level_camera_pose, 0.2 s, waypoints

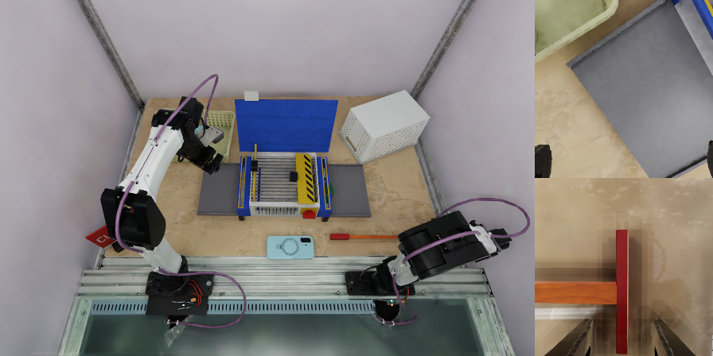R 517 935 277, 0 94 34, 100 0 -2, 31. L -205 771 500, 11 98 18, 84 1 -55, 88. Camera 949, -1 87 50, 100 1 0
R629734319500594534600500498031 L449693375511598518584501445088

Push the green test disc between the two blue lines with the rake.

R629734319500594534600500498032 L454693368515598516578498437088
